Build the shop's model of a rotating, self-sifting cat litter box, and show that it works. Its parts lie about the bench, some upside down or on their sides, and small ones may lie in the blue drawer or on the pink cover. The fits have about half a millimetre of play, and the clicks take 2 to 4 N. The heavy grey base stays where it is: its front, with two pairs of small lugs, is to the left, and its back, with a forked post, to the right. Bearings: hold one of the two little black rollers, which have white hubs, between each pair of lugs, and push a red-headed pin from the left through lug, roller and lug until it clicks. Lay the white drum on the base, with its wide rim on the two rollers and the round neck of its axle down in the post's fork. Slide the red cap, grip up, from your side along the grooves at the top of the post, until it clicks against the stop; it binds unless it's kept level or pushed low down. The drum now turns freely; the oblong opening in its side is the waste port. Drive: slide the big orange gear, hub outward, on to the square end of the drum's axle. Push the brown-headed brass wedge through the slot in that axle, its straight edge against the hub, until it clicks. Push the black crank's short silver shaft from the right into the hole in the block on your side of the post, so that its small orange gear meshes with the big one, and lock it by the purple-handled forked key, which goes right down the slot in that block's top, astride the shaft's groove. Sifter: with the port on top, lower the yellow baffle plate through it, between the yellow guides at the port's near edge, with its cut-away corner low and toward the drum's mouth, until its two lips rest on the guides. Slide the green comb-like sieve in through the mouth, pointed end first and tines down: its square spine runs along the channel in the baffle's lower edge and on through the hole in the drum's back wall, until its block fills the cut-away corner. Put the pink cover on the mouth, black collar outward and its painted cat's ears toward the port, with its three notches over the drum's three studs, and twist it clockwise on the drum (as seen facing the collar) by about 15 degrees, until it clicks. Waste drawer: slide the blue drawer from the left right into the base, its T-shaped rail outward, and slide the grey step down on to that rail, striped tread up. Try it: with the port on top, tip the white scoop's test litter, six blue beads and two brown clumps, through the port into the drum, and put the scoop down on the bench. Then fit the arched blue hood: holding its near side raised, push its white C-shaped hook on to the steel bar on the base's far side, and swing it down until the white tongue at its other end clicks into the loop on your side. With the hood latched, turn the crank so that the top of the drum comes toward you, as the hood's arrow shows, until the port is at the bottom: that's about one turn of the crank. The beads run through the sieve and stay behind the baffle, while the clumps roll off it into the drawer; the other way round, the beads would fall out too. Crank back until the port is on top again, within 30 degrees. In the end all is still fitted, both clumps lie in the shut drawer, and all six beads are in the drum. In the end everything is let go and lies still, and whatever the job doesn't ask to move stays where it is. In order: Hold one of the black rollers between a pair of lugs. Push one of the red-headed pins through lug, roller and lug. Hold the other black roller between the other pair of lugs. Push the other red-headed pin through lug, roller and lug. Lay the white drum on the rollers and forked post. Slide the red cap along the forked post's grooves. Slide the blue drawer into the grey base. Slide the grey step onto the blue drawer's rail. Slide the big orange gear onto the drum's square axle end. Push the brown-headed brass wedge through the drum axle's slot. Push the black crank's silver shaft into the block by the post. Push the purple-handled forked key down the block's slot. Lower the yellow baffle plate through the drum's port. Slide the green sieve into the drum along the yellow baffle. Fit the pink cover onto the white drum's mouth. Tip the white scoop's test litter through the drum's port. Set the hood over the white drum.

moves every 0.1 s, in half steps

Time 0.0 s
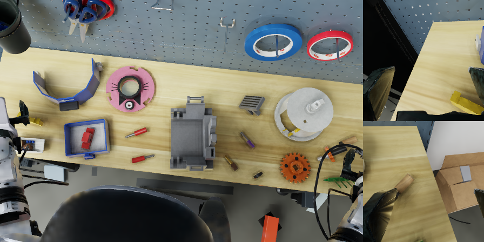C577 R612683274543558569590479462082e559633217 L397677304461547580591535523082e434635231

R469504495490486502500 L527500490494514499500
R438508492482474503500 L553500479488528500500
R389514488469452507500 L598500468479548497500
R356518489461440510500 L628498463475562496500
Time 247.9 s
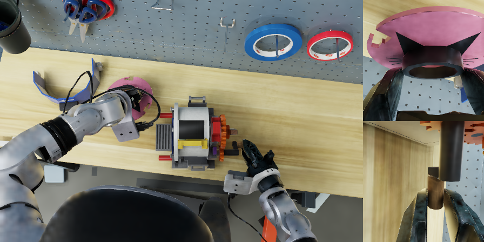C577 R538686282466547581500414550015e557634211 L470684308505590543404517478060e437623261

L544416424454446439490
L541418430454444439490
L538422435452444441490
L537440451452444441490
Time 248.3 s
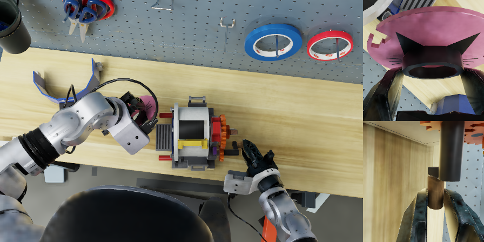C577 R538686282466548581500414550015e557634211 L476673294525595519425532441060e431624255

L537454464452444443490
L535472478452444443490
L536480484452444443490
L533488491451444445490
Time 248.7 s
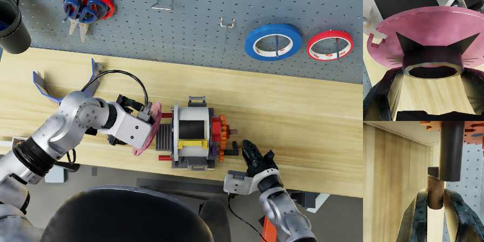C577 R538686282466548581500414550015e557634211 L482670287551586503460527413060e431627250

L529490493451444445490
L526490496455450450490
L520490499460454456490
L514490502473466468490
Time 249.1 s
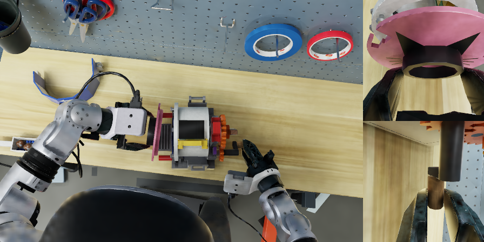C577 R538686282466548581500414550015e557634211 L487670285572569499491508401060e433631245

L509492503482476479490
L509496507492486487490
L513502506497492492490
L515506506497496496490
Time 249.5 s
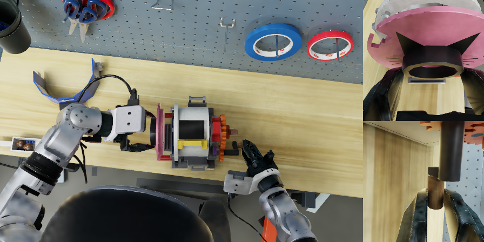C577 R538686282466548581500414550015e557634211 L489671285577564500499502400060e435633244

L517506505
L517508505
L515508506
L509504505
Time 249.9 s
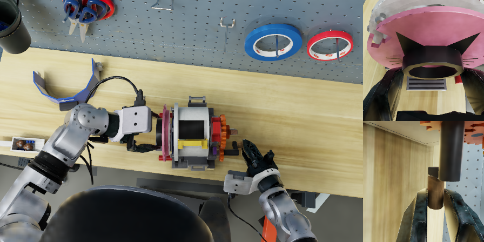C577 R538686282466548581500414550015e557634211 L492673285577564500499501400060e436634245

L505498505
L501496506
L501494506
L503494506
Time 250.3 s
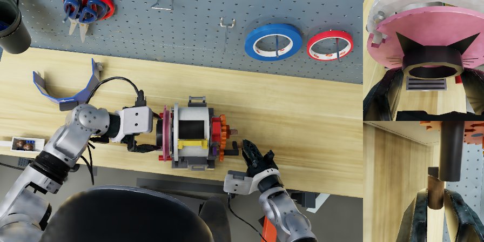C577 R538686282466548581500414550015e557634211 L492673285577564500499501400060e437634245

L503494506
L503494506
L501494504
L500496502
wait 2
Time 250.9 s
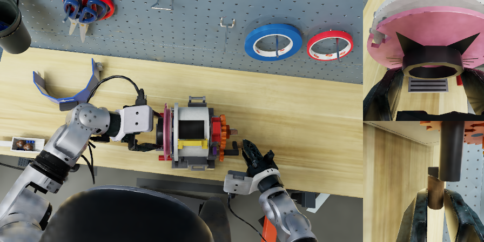C577 R538686282466548581500414550015e557634211 L492672285577563501500502400060e437634245

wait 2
L502502500
L504502499
L506504499500498500490
L506504501
L508502499
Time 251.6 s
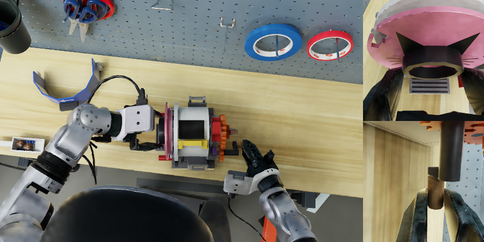C577 R538686282466548581500414550015e557634211 L493673286577563502501502400060e437634245

L510502496
L512502498
L514500498
L514500498
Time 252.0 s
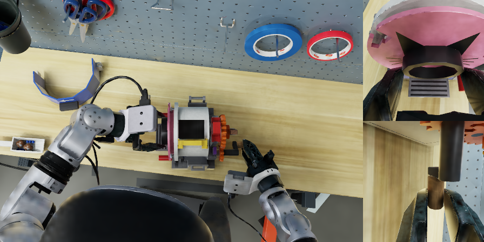C577 R538686282466548581500414550015e557634211 L495673285577564502501501400060e438635245

L514500498
L514498500
L514498498
L510498498
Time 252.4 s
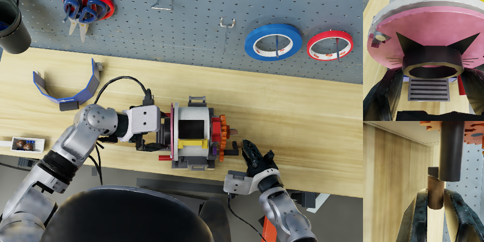C577 R538686282466548581500414550015e557634211 L496673285577564502501501400060e439635245

L508498499
L506498499
L506498499
L506498499
L504498499
L504498499
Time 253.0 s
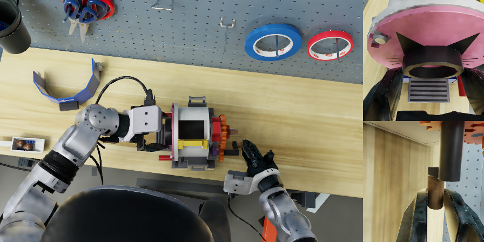C577 R538686282466548581500414550015e557634211 L497673285577564502501502400060e439635245

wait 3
L502498500510502498490
L502498500518502499490
L502498500524500500490
L502498500526500500490
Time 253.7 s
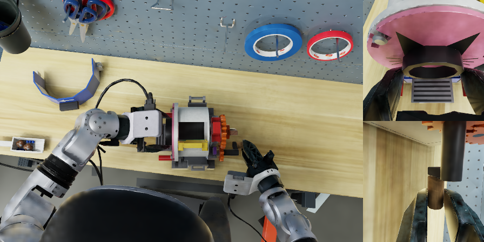C577 R538686282466548581500414551015e557634211 L497673285577564508500511401060e438635243

L502498500526500500490
L502496500526502500490
R500496502 L504496499526502500490
R500496502 L504496497526502500490
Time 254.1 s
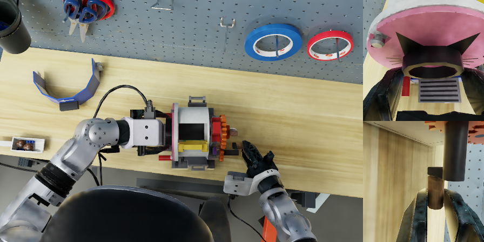C577 R538686282466549581500414551015e557634211 L497673286576562517500526403060e437636240

R501496504 L504498497516502499490
R501496504 L504498497508502499490
R501496504 L501500496
R501496504 L501500496
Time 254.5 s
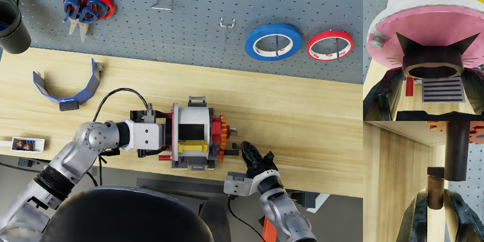C577 R538686282466549581500414551015e557634211 L497673286576561520500531405060e437636239

R501496504 L501500496
L501500496
L501500496
hold
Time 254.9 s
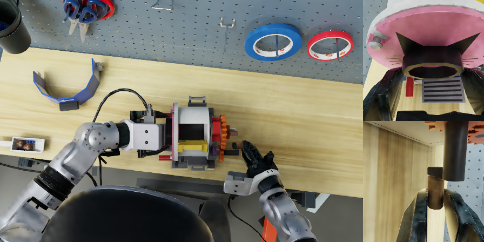C577 R538686282466548581500414551015e558634211 L497673286576561520500532405060e436636239

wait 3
L502500498504500499490
L502500498508500499490
L502500500510500500490
L502500500512500500490
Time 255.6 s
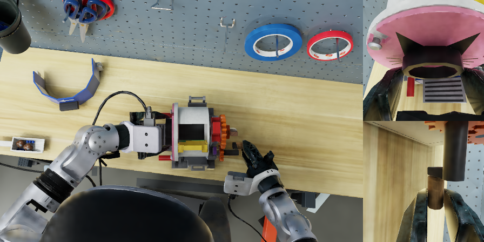C577 R538686282466548581499414551015e558634211 L497673286577560523501535407060e436636238

L500500500512500500490
L502498500512502500490
L502498500512502500490
L500500500512500500490
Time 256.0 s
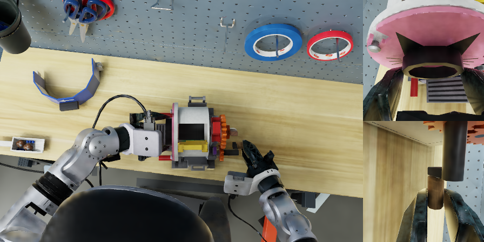C577 R538686282466548581499414551015e558634211 L497673286576558527500542409060e436636237

L500500498512500500490
L502500498512502500490
L502498498512502500490
L502498498512502500490
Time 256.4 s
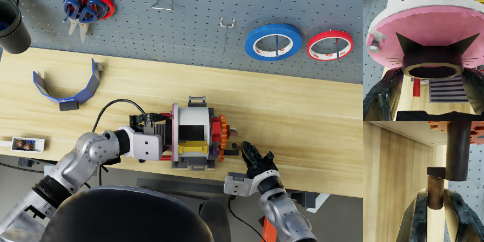C577 R538687281466549581499414551015e558634211 L497672286576556531501548412060e435636236

R499498504 L500500498512502500490
R499496504 L500500498514502500490
R499496506 L500500500500500500490
R499494506 L500500500500500500490
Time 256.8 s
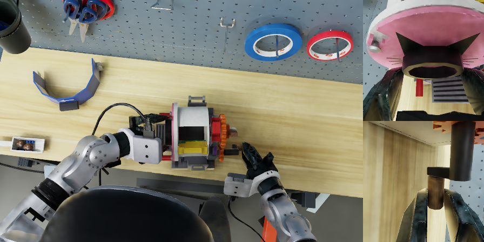C577 R538687281466549580499415552015e557634210 L496672286576555535501552415060e435636235

R499494506
R499494506
R499494506
R499494506 L500500498500500500515
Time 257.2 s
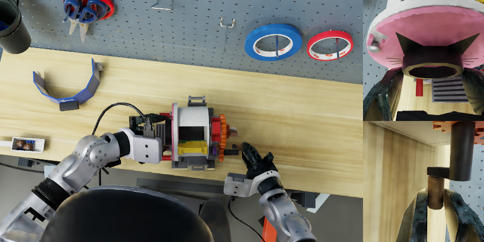C577 R538687281466549580499415552015e558634211 L497672286576555534501552415061e435636235

R499494506 L500500498500500500515
R499494506 L500500500500500500512
L490508504
R499504496 L492508503
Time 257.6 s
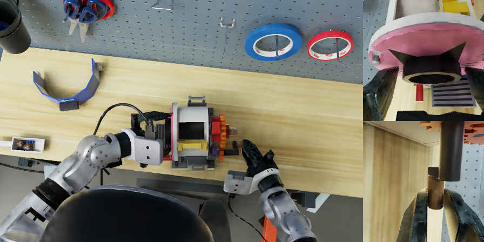C577 R538686283466547581499413550015e558634211 L498672285578554533500553415073e435636235

R499504496 L492508503
R499504496 L494506503
R499504496 L496502503
R499504496
R500504498 L486494498
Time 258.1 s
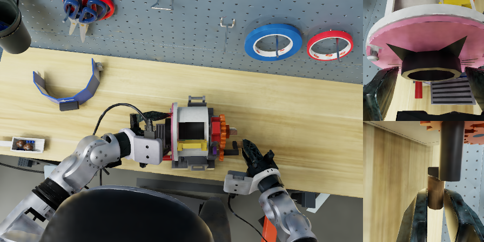C577 R538686283466547581499413550015e558634211 L497673285577555534500552415073e435635234

R500504498 L473488494
R500504498 L450478490502494498500
L435470488501490492500
L400484498503460483500
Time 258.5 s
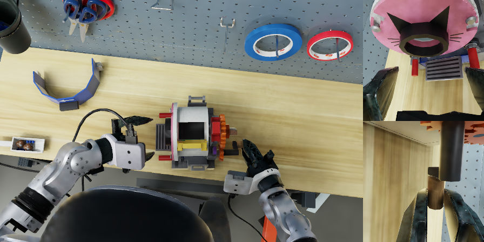C577 R538686283466547581499413550015e558634211 L486672283574556538505551414073e429632229

L376496510508434472500
R501504496 L357506517509416468461
R503506493 L348510523511412468461
R504504497 L343514519509412470475
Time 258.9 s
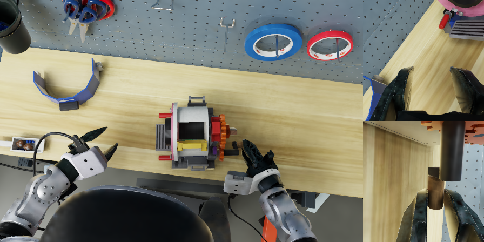C577 R538686282466547581499413550015e557634211 L461674285555542572552549430038e428629216

R504502499 L338518514507412470494
R503498504 L335520509505410471500
R503494506 L332524503505410471500
R503492508 L330526501505408471500
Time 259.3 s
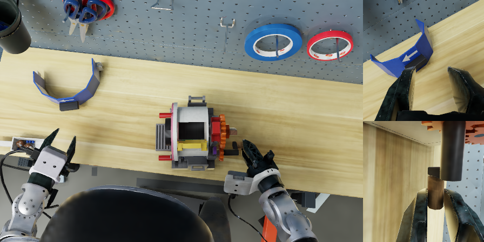C577 R538686282466548581500414551015e558634211 L434678288517533593587538470035e433632215

R503490508 L327526498505408471500
R503488508 L328528491501408471500
R504486510 L330530487501408469500
R504484510 L362528484495410466500
